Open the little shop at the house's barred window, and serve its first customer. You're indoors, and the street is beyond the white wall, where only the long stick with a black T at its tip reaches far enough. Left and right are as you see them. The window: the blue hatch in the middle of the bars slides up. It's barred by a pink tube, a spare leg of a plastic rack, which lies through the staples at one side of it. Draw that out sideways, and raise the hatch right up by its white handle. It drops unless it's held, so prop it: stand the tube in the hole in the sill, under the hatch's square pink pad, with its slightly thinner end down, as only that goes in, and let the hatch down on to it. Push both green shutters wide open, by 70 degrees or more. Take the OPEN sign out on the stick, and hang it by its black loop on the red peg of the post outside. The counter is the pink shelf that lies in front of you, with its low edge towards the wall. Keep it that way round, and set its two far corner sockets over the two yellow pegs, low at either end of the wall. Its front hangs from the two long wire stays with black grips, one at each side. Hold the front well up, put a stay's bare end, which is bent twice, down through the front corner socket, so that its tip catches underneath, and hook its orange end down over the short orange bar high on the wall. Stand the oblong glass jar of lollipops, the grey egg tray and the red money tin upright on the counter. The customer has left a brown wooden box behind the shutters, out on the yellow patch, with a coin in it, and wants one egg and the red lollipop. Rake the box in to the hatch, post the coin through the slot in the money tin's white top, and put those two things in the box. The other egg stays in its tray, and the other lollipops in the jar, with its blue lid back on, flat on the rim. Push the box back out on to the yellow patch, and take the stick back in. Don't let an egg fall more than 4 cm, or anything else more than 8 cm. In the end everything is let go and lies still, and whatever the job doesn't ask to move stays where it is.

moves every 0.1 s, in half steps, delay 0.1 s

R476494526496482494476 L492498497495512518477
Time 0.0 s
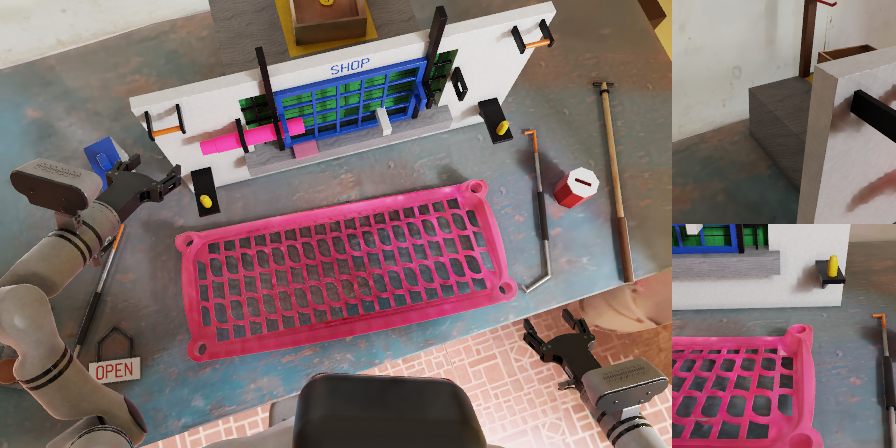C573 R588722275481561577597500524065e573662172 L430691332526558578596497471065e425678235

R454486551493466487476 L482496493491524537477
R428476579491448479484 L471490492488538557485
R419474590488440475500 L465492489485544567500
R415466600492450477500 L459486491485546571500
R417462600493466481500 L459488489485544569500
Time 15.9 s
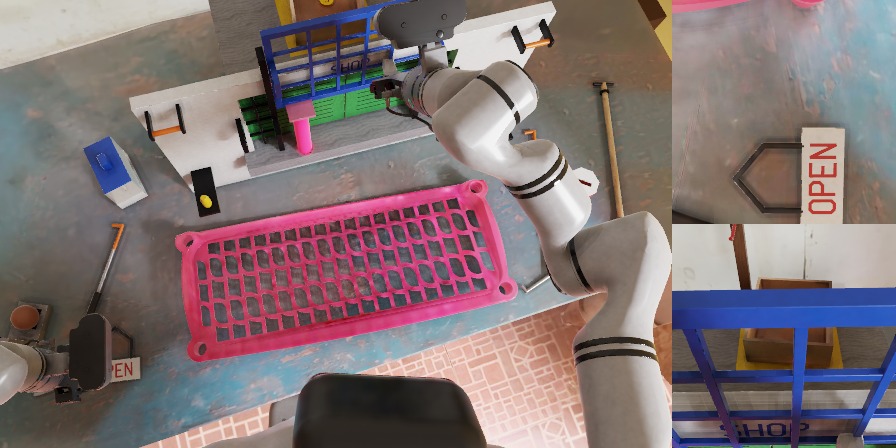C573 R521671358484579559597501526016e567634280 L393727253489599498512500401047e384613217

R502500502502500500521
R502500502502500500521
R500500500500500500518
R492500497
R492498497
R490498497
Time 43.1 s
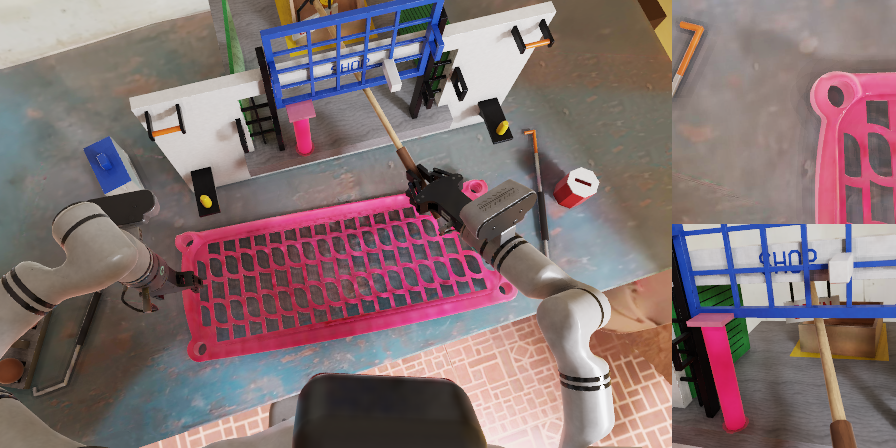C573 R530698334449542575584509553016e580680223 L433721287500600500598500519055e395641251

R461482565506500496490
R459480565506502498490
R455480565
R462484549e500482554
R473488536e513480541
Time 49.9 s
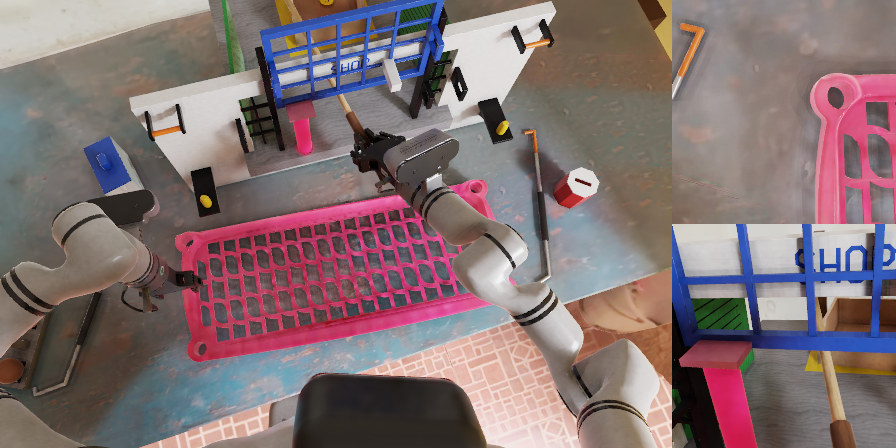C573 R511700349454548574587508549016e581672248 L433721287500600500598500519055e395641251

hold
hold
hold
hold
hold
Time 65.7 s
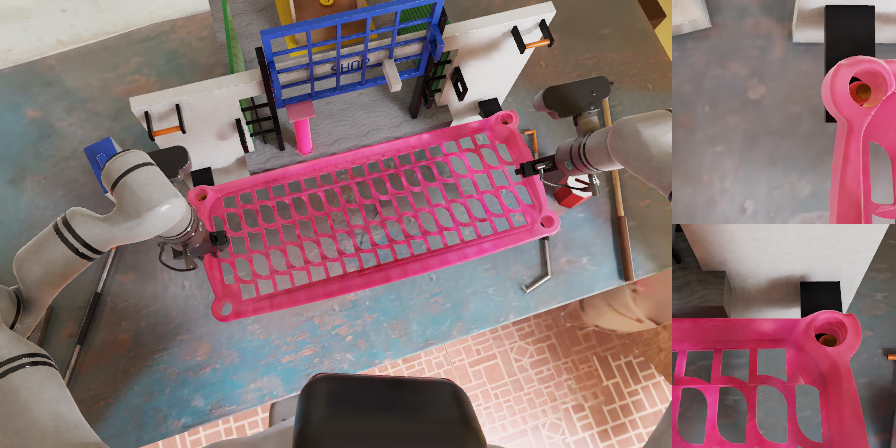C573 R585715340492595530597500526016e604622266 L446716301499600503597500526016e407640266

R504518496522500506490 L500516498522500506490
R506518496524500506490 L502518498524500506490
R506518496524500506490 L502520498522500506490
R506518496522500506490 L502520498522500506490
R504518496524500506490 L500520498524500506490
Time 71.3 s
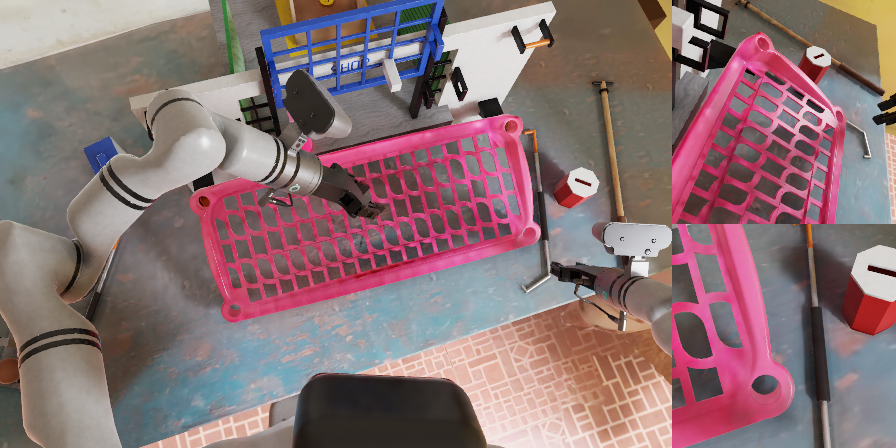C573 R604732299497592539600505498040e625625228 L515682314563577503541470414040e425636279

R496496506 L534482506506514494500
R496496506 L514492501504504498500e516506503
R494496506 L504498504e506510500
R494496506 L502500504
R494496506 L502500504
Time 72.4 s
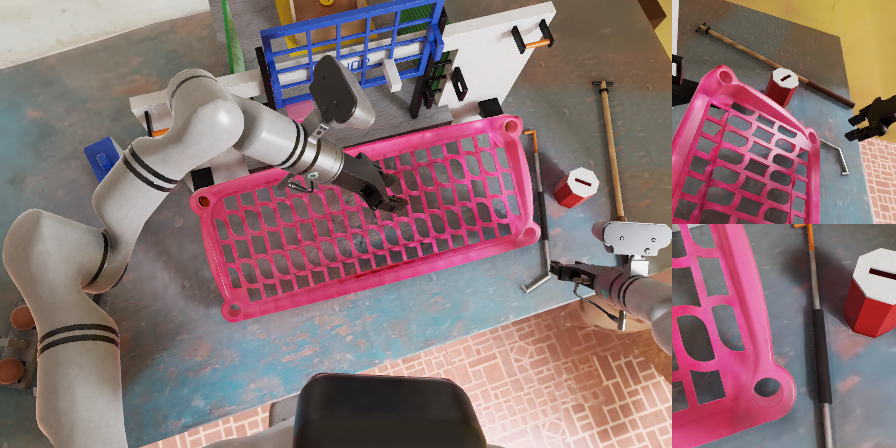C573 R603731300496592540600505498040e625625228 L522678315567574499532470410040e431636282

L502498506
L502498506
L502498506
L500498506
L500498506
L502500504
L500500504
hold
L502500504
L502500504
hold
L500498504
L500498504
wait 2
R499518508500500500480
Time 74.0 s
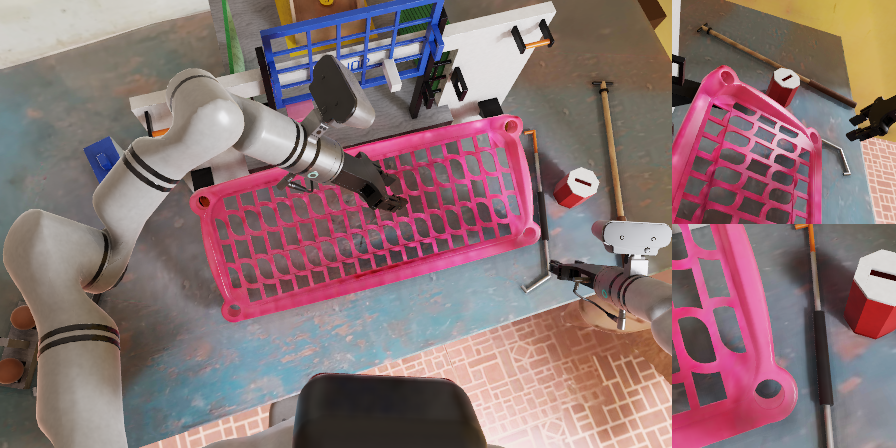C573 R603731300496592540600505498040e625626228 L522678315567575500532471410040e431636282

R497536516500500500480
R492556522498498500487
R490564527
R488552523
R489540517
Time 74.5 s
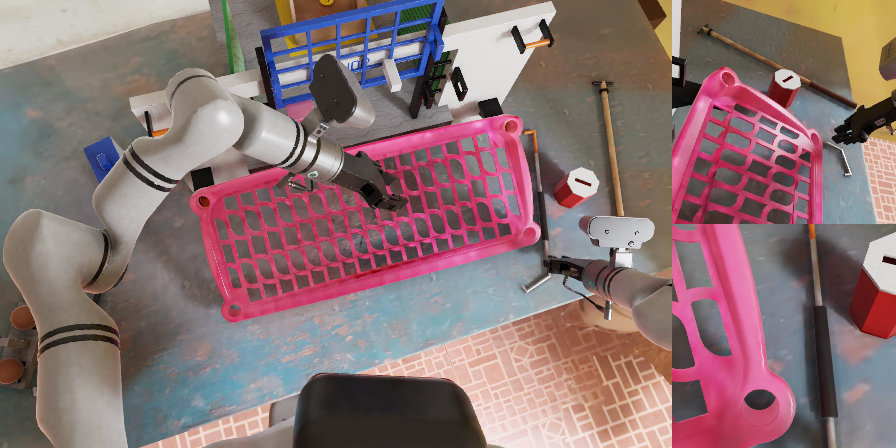C573 R603742305497592539600505498021e623634233 L522678315567575500532471410040e431636282

R495524512
R494518506
R494510502e496514496
R496506498e498510494
R498504496
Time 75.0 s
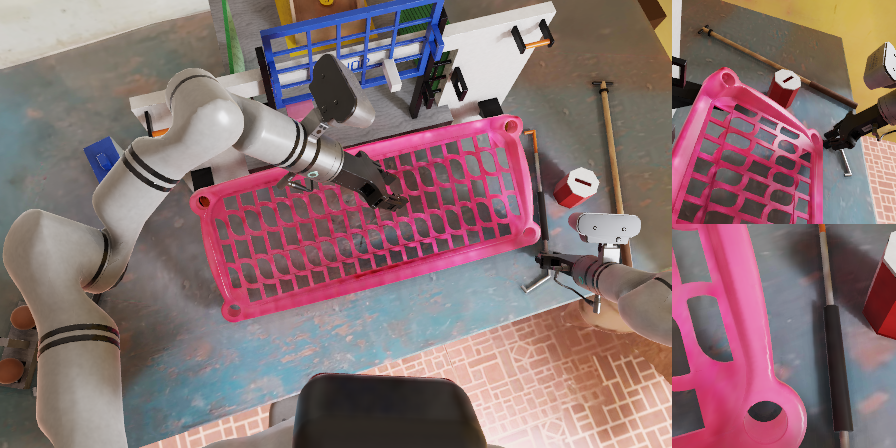C573 R602746308496592540600505498021e621639235 L522678315567575500532471410040e431636282

R500504494
R500502496
R500502496
R500502496
R500502496
R500502496
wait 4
R500504500500500500491
R500506500500500500491
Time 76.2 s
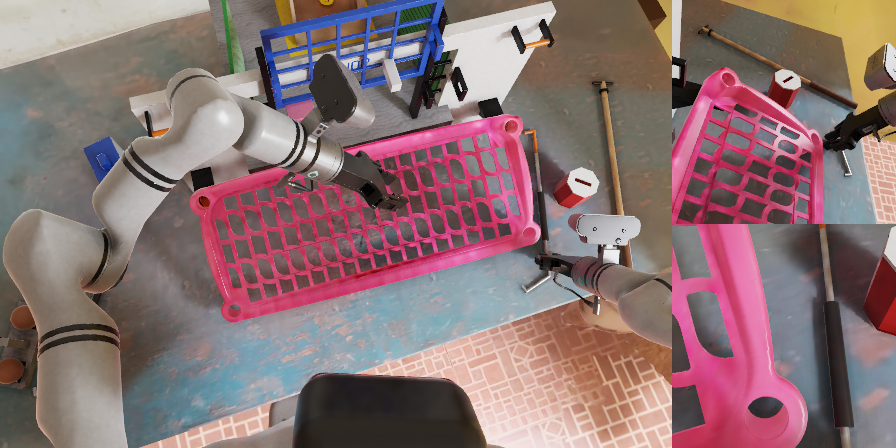C573 R602746307496592539600505498020e621640235 L522678316567575500532471410040e431636282

R500506500500500500494
R500506500
R502508500
R502508500
R500508500
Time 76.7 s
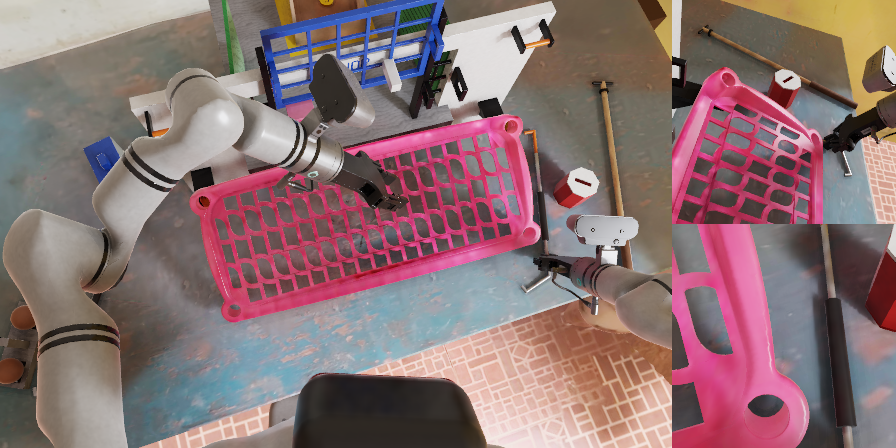C573 R602748307496592539600505498012e620640235 L522678316567575500532471410040e431636282

R500508500
R500506498
R500500500
hold
hold
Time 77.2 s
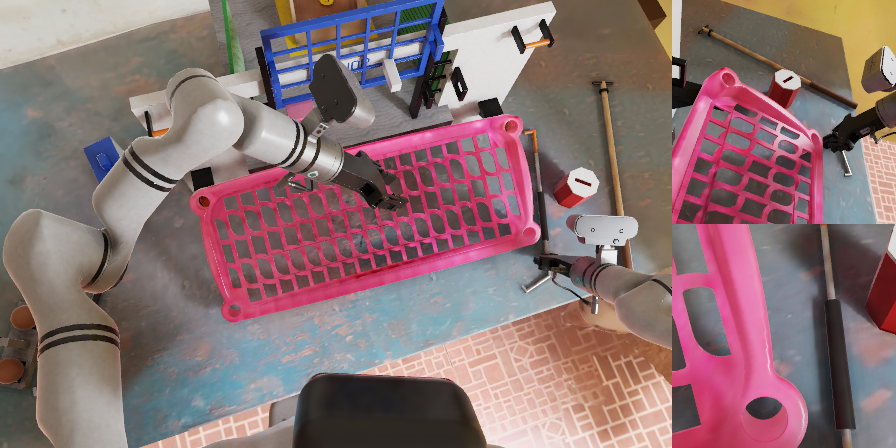C573 R602748308496592540600505498011e620641235 L522678316567575500532471410040e431636282

hold
R500502496500500500489
R498502494500500500489
R498500496500500500495
R500500498500500500495
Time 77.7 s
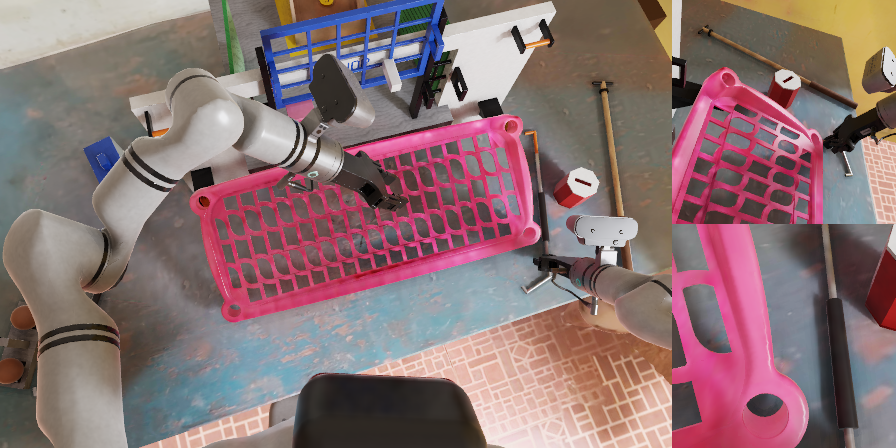C573 R602748307496592540600505498006e620641235 L522678316567575500532471410040e431636282

R502500500500500500495
hold
hold
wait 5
R500476500
R500452500
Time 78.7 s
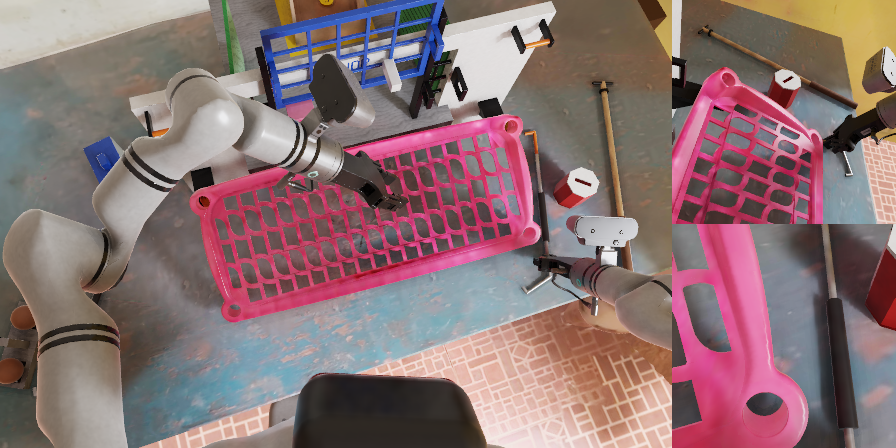C573 R602748307496592539600505498006e621640234 L522678316567575500532471410040e431636282

R500424502504498500495
R500412498506498498495
R500412478528486500495
R497420458548474497495
R501448428556470498495e491504315
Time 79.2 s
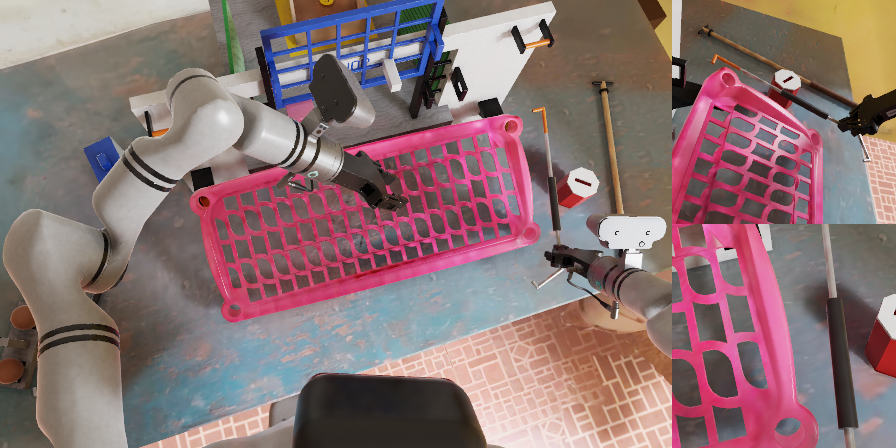C573 R600730307492587548600507503006e625629227 L522678316567575500532471410040e431636282

R493464425564468501495
R489474425564470503495
R479468434566464499495
R461456457565458491495
R446454472563456485495
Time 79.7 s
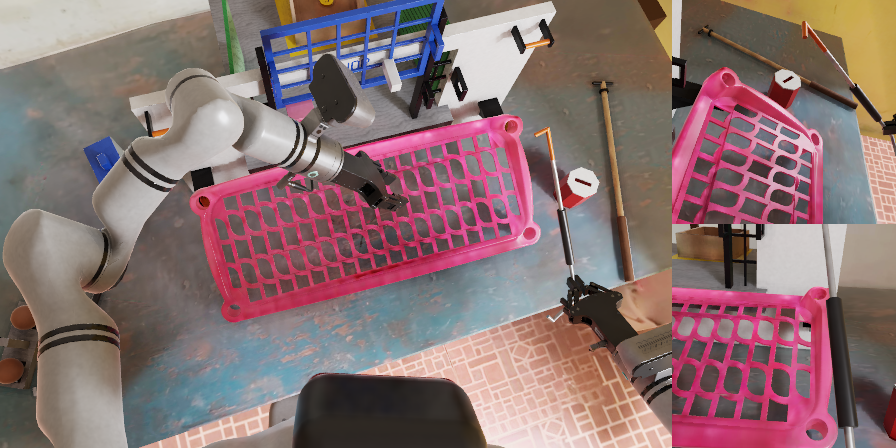C573 R599718290472546584593490536006e619635194 L522678316567575500532471410040e431636282

R430448499556456476495
R422448518551456466495
R417442542547456457495
R414448554542458451495e524492554
R407444567538460447495e534470563
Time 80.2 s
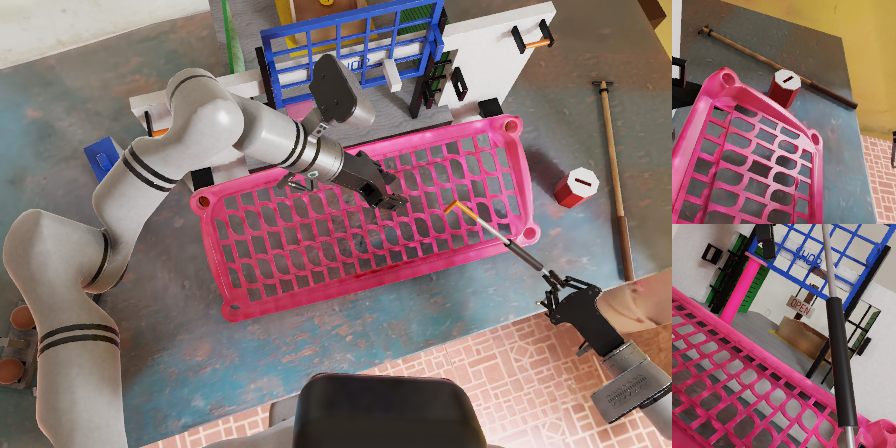C573 R582706293448520583563443553006e617645197 L522678316567574500532471410040e431636282

R412442578532466444495
R412444580530468444495
R410448578530468440495
R410448580530468440495e519454592
R410444580532468440495e514444609
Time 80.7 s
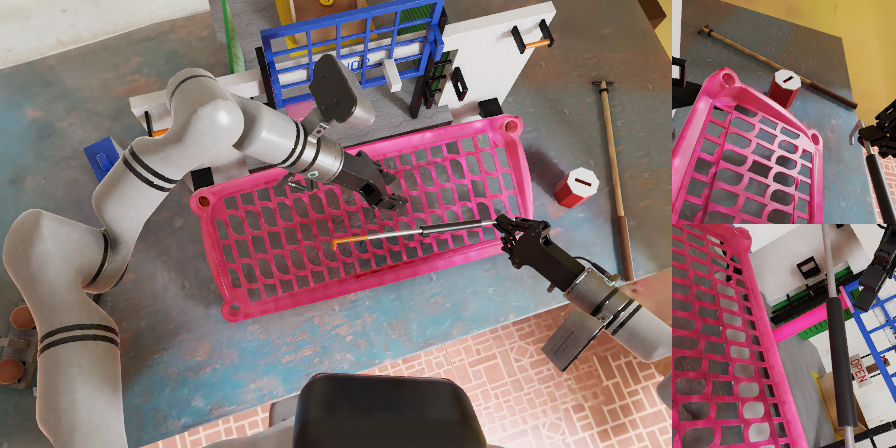C573 R560693312437528572509410543006e623637213 L522678316567574500532471410040e431636282

R431454563523476456495
R447464544516482469495
R472484522509490483495
R487492507504496494495
hold
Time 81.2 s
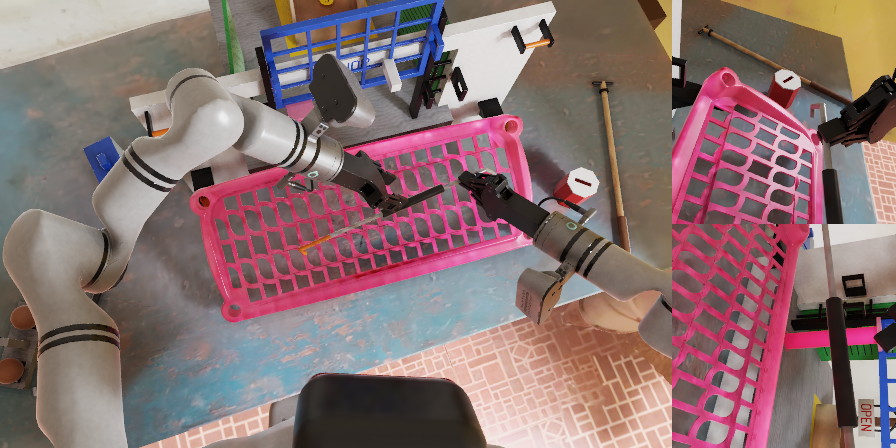C573 R547685324436537567476407528006e624628230 L522678316567574500532471410040e431636282

R494498498
R494498496
R494498498
R496498498
R496498498
R496498498
R494498500
R494496500
R496496500
R496496498
R496496498
R494498500
R496498500
R496498500
R496498500
R496498498
R496498498
R496498500
R496496500
R496498498
R496498498
R496498500
R494496500 L518518501498502500490
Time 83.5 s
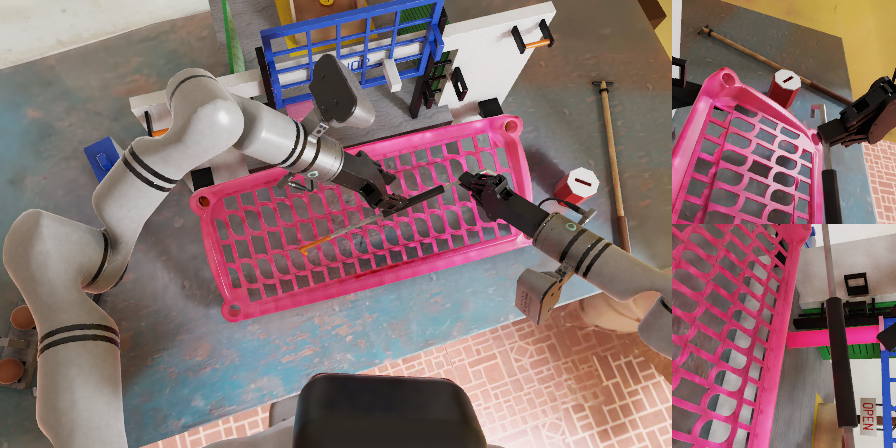C573 R548685324436537567476407528006e624628230 L522678316567574500532471410040e432636282

R496498498 L536536505498502500490
R496498498 L550552500498502500493
R494496498 L554554498
R496496500 L538540497
R496498500 L524522496
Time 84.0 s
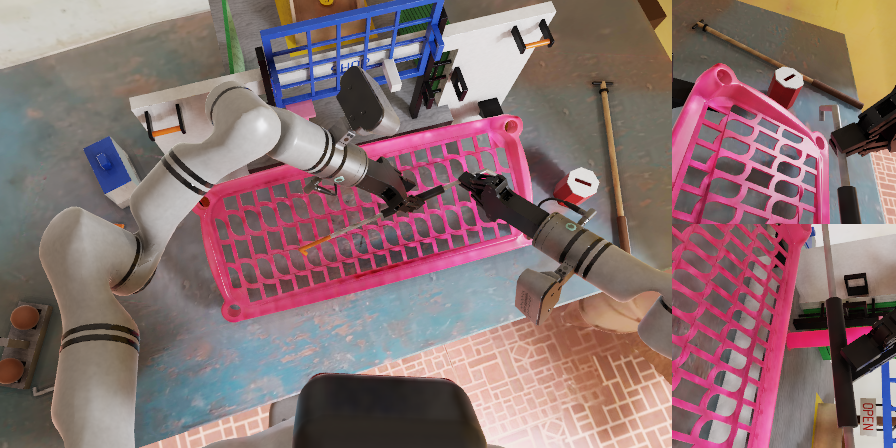C573 R547685324436537567476407528006e624628230 L530687317567574499531471410030e438640282

R496498500 L510510499
R496498500 L504506498
R496498500
R496498500
R496498500
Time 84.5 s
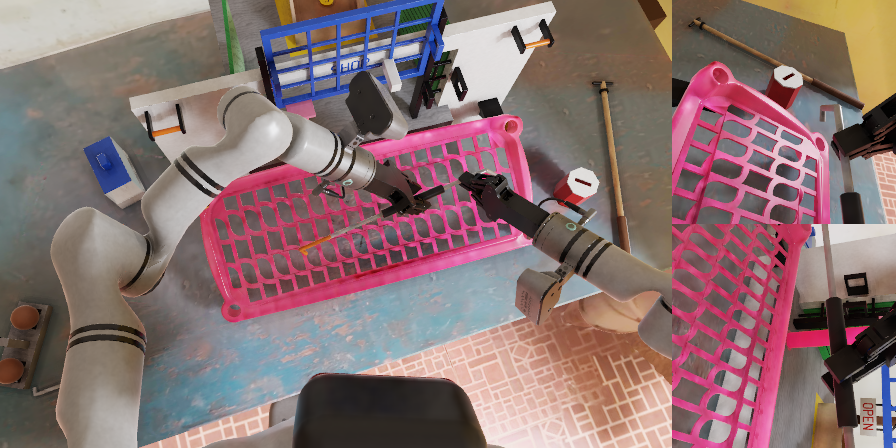C573 R547685324436537567476407528006e624628230 L532689317567574499531471410030e440641282

R494496498
R496498498
hold
hold
L500500498500500500470
L500500498500500500470
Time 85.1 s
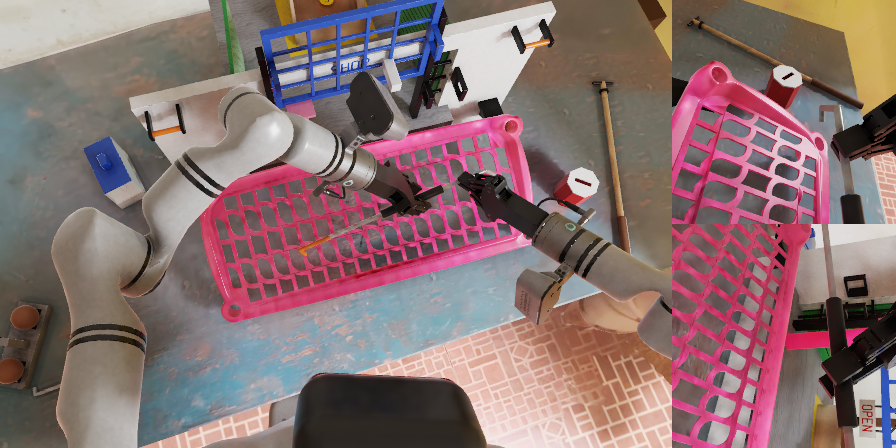C573 R547685324436537567475407528006e624628230 L533689317567574499531471410025e441641282

L500500500500500500481
L498502502500500500488
L498500502500500500488
L498500502500498502488
hold
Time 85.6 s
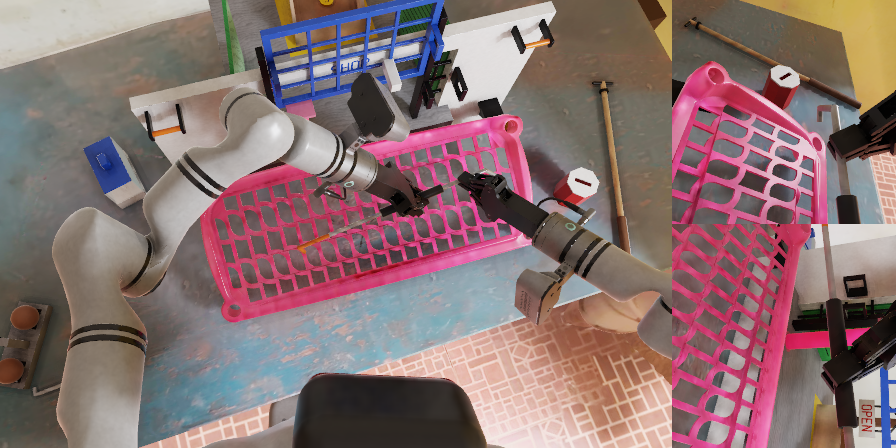C573 R547685324436537567475407528006e624629230 L533689316567574499531471409013e441641282

L498500504
L498500504
L498500504
L498500504
L498500504
L498500504
hold
R498498500500500500540
R498498500500500500540
R504500502500500500533
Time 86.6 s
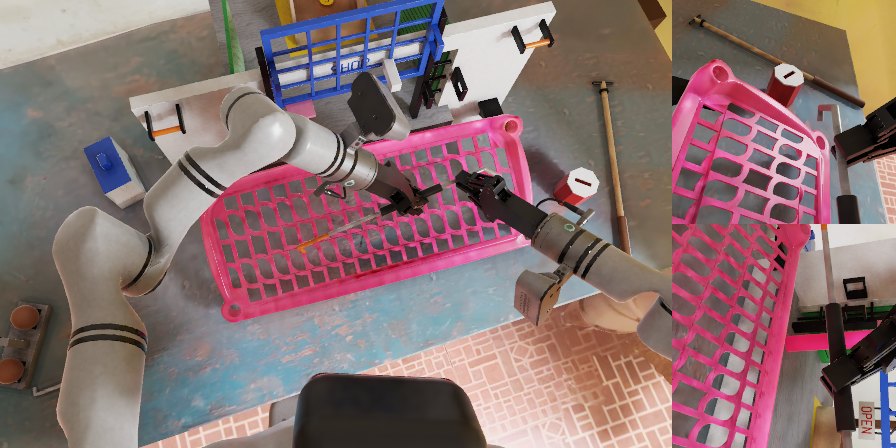C573 R546685324435537567475407527023e624629230 L533690317566575499532471410013e441640282

R508502505500500498513 L502498494
R508504505 L502498494
R508504505
R508504505
R508504505
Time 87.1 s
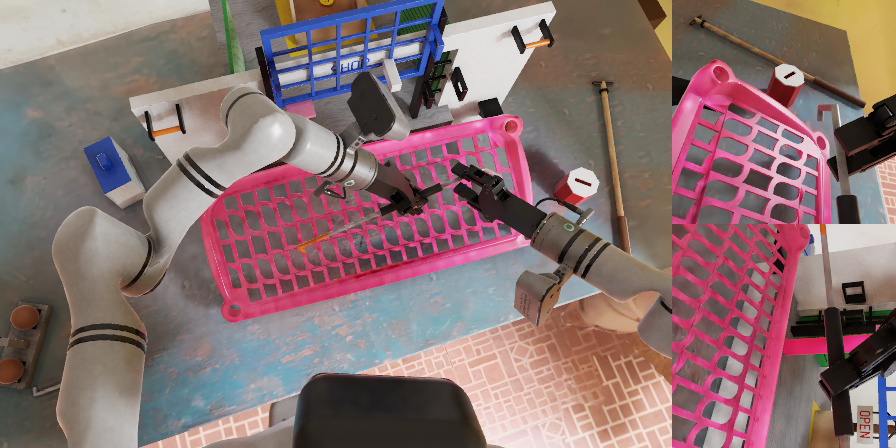C573 R546684323434537566475407527046e624628230 L533689317566575499532471410013e441640282

R508504505
R508504505
R525494486
R541482467
R561498466485522515500
R572520477472540530500
R571546491461552541500
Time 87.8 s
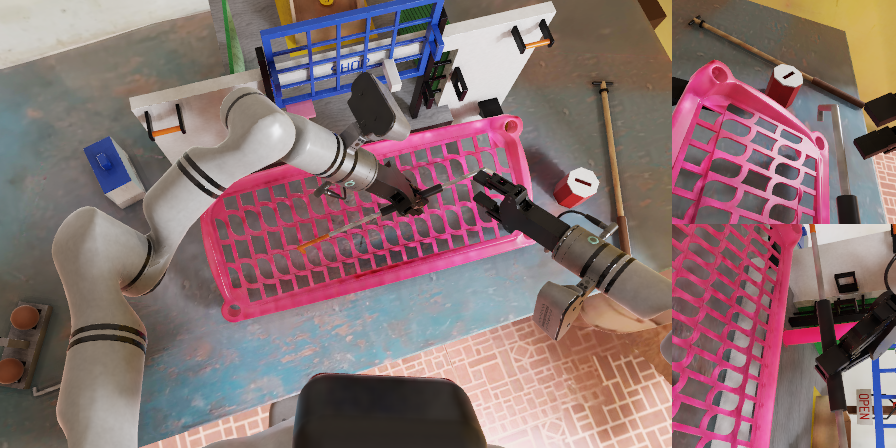C573 R555684319439537570483408534046e626625222 L533689316566575499532471410013e441640282

R562554506456556547500e495538464
R555556512456558549500
R555556512456558549500
R555558510456558549500 L475496484510520507490
R555558510456558547500 L450494468517538513490
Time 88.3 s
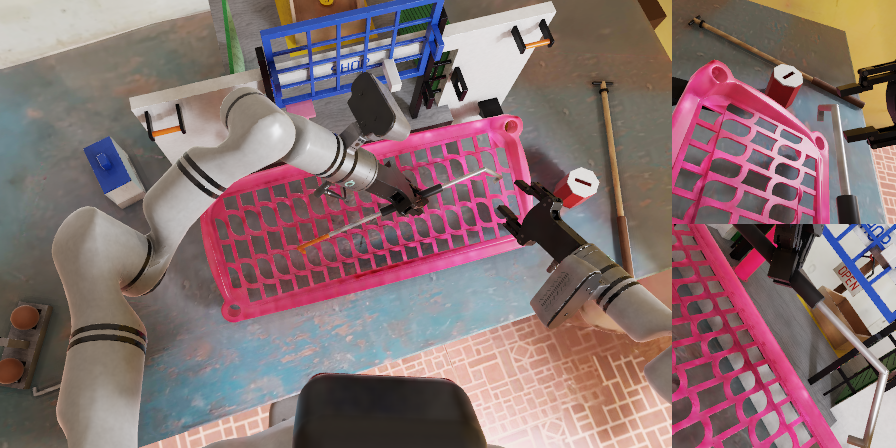C573 R571697321460545580542432560046e624635213 L532689316566575498529472408013e440640282

R553560510456558547500 L425488454527554520490
R552560508456558547500e476564498 L414486446532564524490
R552560508456558547500e475558510 L408484445534568527490
R546560507456558551500 L406484447534568527490
R535546509467542536500 L401486453534568527490
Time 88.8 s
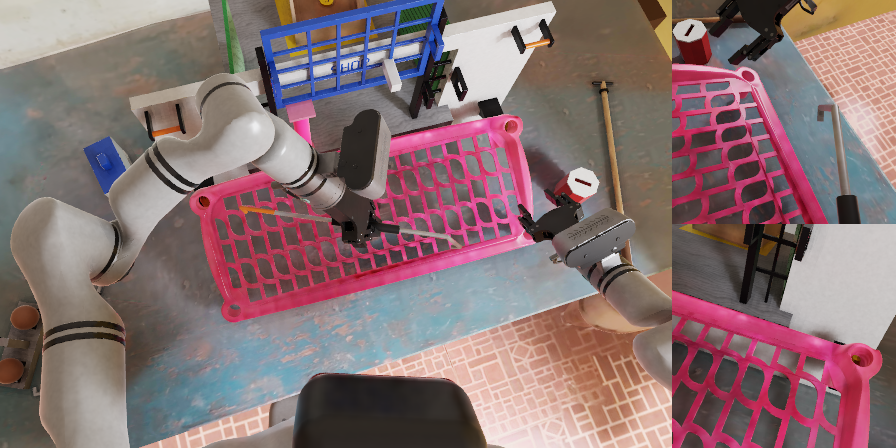C573 R585710323478562576586476545046e620647212 L515687304549587489485496401013e435633283

R524528508478528524500 L399488459534568529490
R510514503489514515500 L394492468532568530490
R502502502496506506500 L389494476530568530490e472480494
L382498489530568532490e467482490
L380502499530566532490
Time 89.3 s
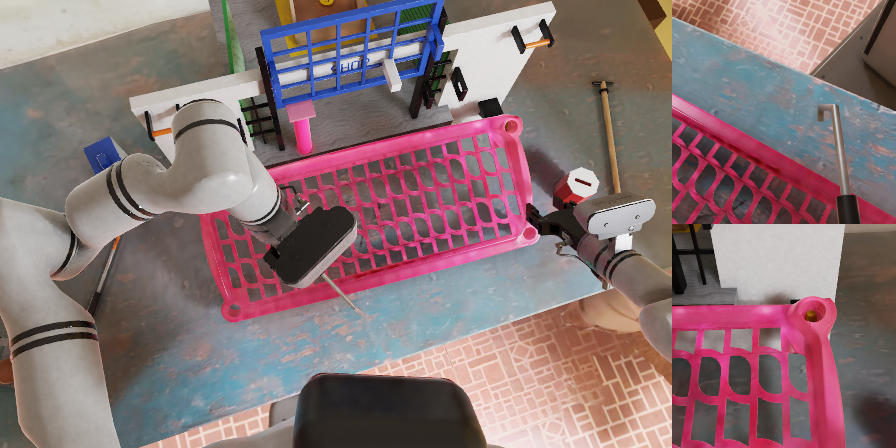C573 R591718324482571568597500525046e619649218 L486685293516599496423510437013e426624282

L373506509530564534490
L369508515527564536490
L397506515522548530490
L425504511517532521490e458472475
L463502507507516511490e473476484
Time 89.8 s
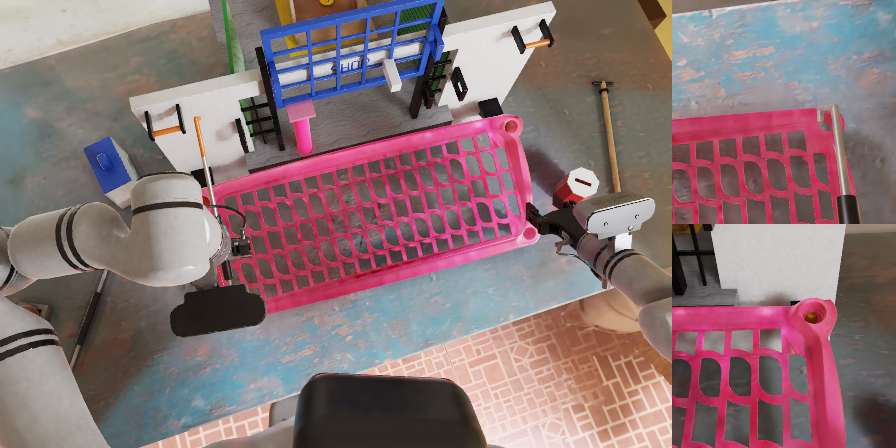C573 R590717324482571568597500525046e619649218 L458686294492598516401494487013e415620277

L488498505
L502498504
hold
hold
R493516520
R487532539
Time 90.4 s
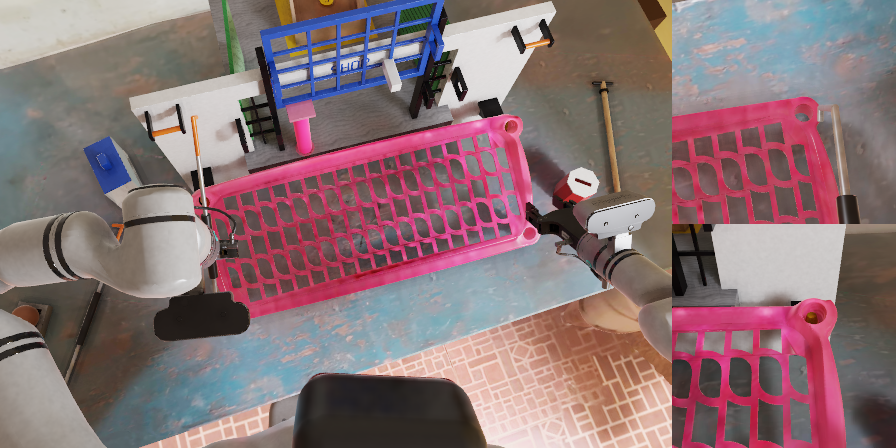C573 R590718325482571568597500525046e618650219 L454686295489598518401491490013e412618275

R483540545
R485536543
R488528529
R491520519
R495512508
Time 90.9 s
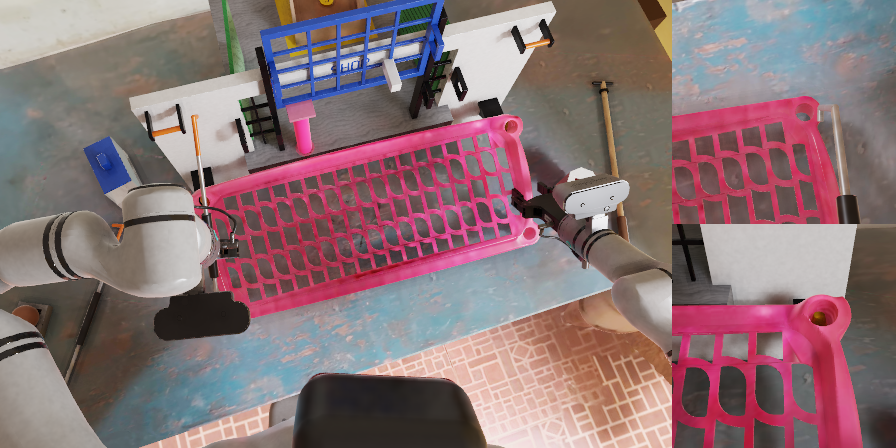C573 R588726334482571568597500525046e615655227 L454686295489598518401491491013e412618275

R500504502
hold
hold
hold
hold
R500502498500500500460
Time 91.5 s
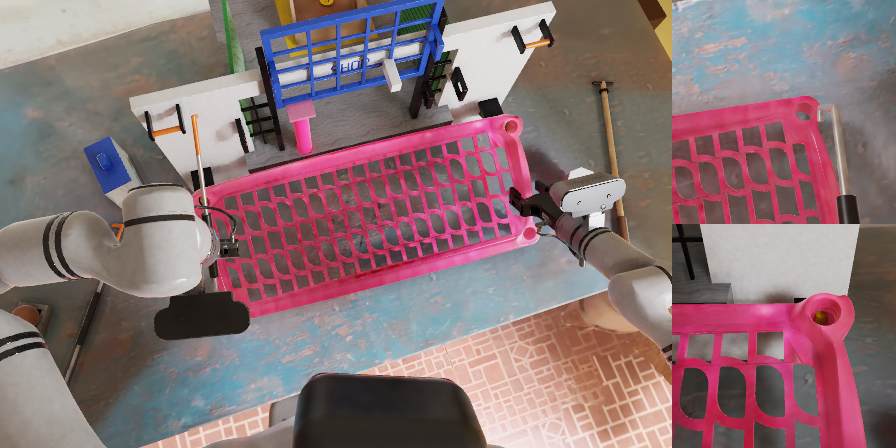C573 R587726335482571568597500525046e614656228 L454686295489598518401491491013e412618275

R500502500500500500460
R500502498500500500467
R502502498500500498485
R502502498500500498485
R502502498500500500485
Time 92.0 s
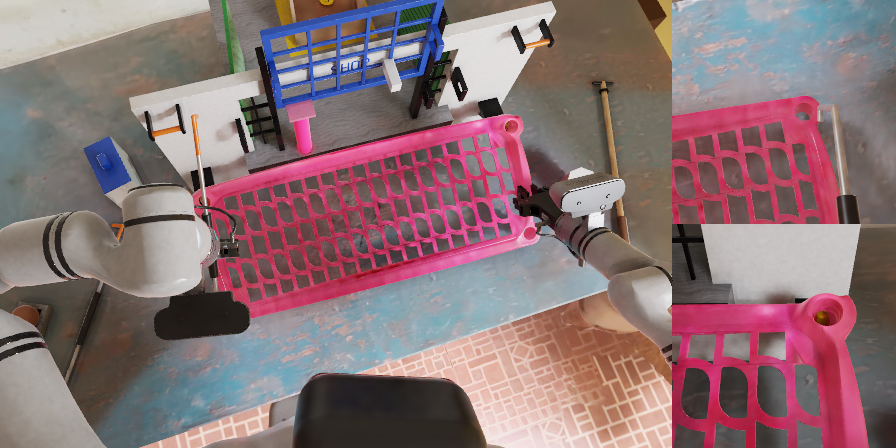C573 R587726335482571569597500525016e614656228 L454686295489598518401491491013e412618275

hold
hold
hold
hold
R502494498492500497490
R500486498482500495490
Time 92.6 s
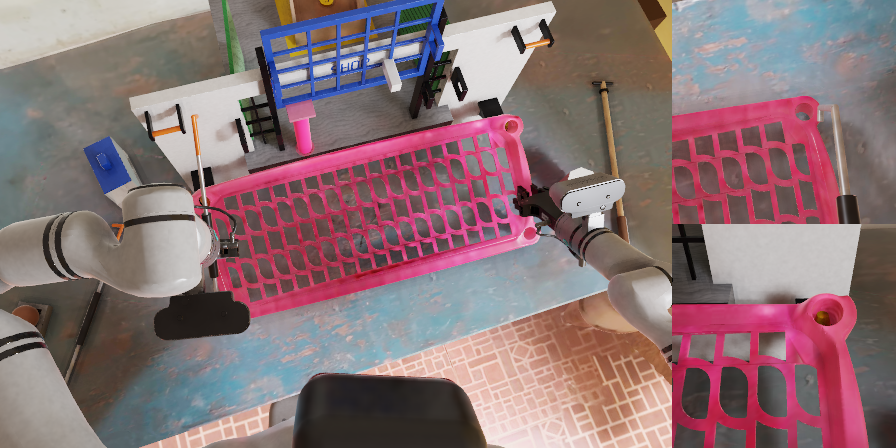C573 R587726335482571568597500525016e614655230 L454686295489598518401491491013e412618275

R500478498475500492490
R500472500471500492490
R500470504471500492490
R500468506471500492490
R500474506476500492490
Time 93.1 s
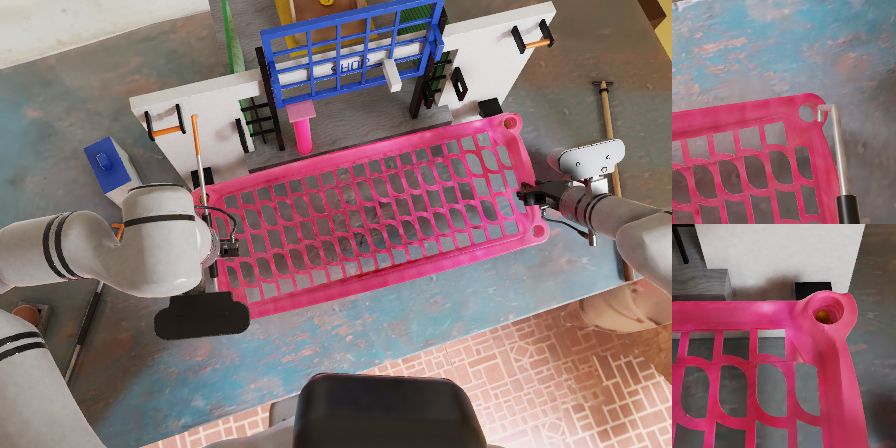C573 R587721335487586550597500525016e615646243 L454686295489598518401491491013e412618275

R498480506482500495490
R498490504492500497490
R498496502
hold
hold
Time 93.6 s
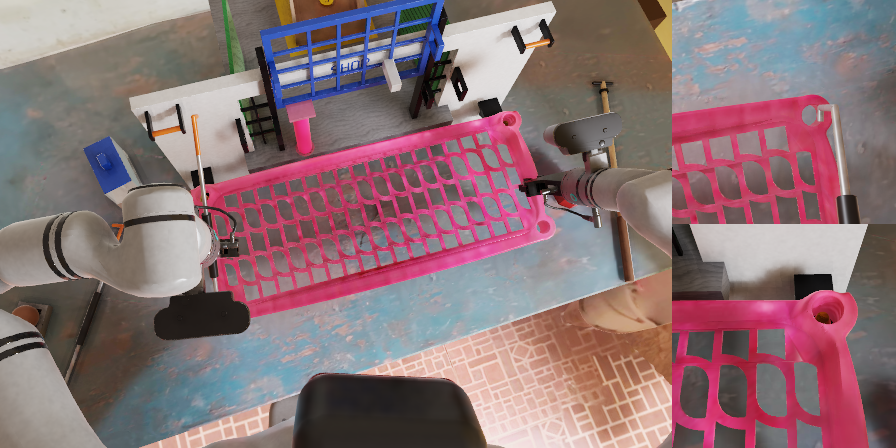C573 R587718335490591541597500525016e612641252 L454686295489598518401491491013e412618275

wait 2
L502508500502502498490
L506514502502504496490
L502524500
L500532502
L500536500
L500536500
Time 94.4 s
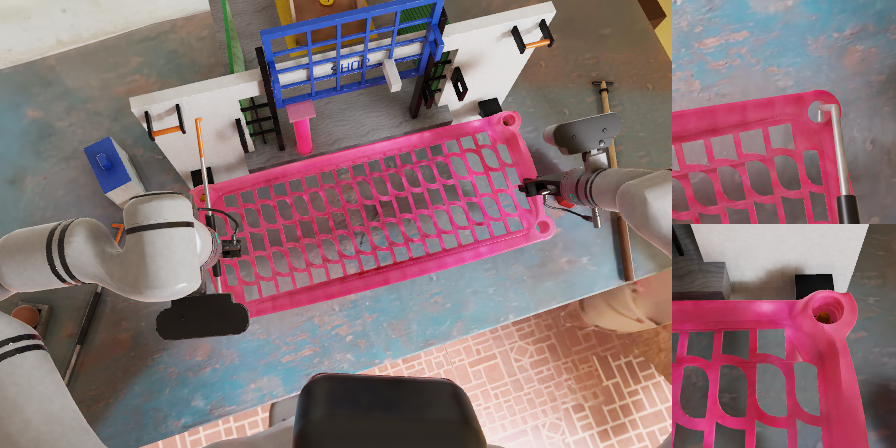C573 R587718335490591541597500525016e612641251 L455691296491598520401493492013e411621274

L500536500
L500536502
L502536502
L502536502
L502528500
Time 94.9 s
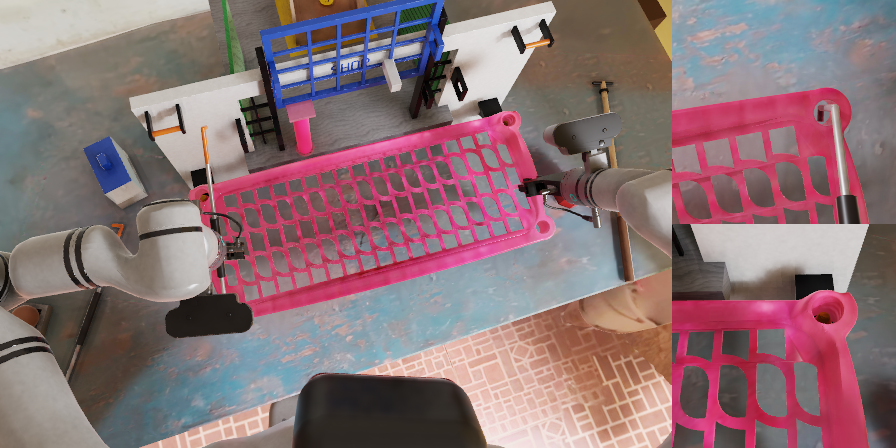C573 R587718335490591541597500525016e612641251 L454699297491598520401493492013e410626274

L500520498
L500510498
L500506496
L502502496
L502502496
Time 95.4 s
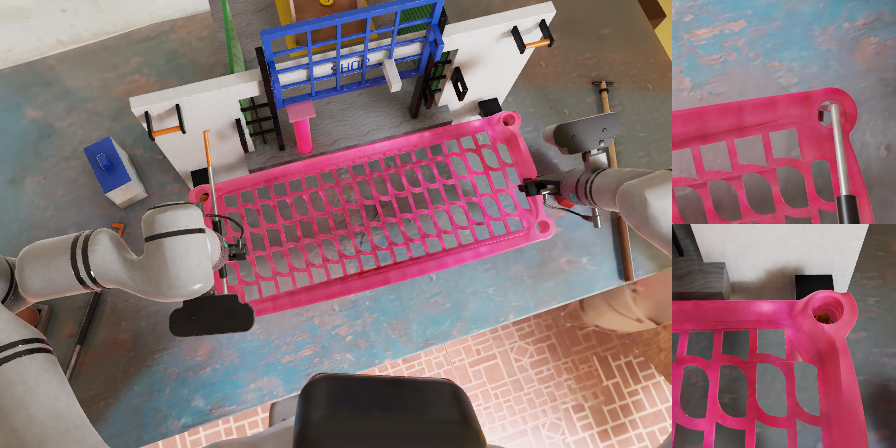C573 R587718335490591541597500525016e612641252 L454703298491598520401493492013e410628273

L502502496
L502502496
L502502496
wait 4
L498496506506500500490
L499490512512500501490
R500492502492500497490 L489478509510494499490
R500486504486500495490 L480468505504488494490
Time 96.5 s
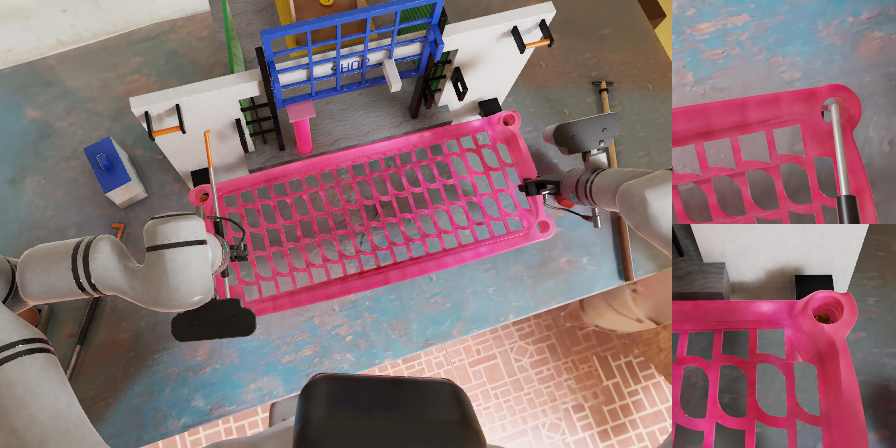C573 R587718335490591540597499525016e612640252 L455702298492597523401494492013e410628273

R498488504486498497490 L477472506500482496490
R498492504490498497490 L479482509500476498490
R500494504494500498490 L481486509500476500490
R500494504494500498490 L481488509500476500490
R500496504 L485498517492486497490
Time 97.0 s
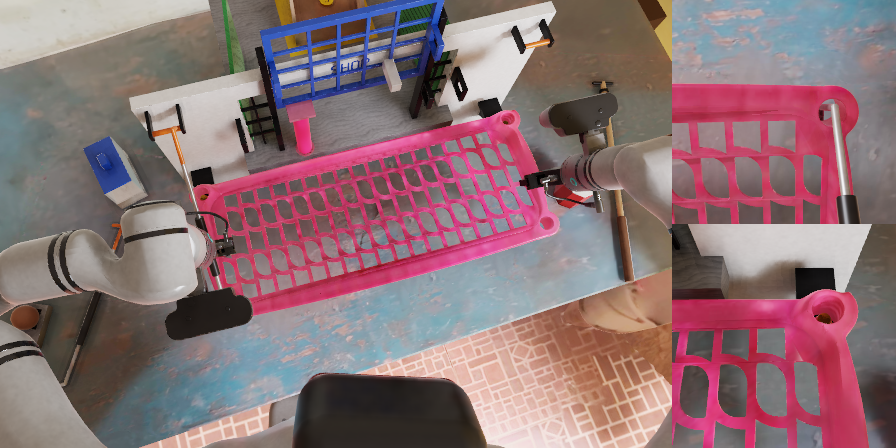C573 R587715335493595531597499525016e608637259 L451697298491597521403496475013e408626272

R500498504502500500490 L488508525484494497490
R500508500512500503490 L493518518492494497490
R500516498520500505490 L500524504504498500490
R500510498514500505490 L500516502506500500490
L500504504
